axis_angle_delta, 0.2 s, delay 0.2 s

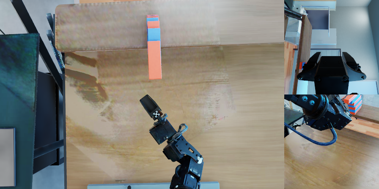R 366 12 265, 80 60 1, -1 0 100, 55. Camera 352 1 845, 5 4 -100, 0 -100 -4

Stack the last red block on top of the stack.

position: -0.1 0.0 -0.2; rotation: 0.04 1.00 -0.01 0.5; gripper: 5.6
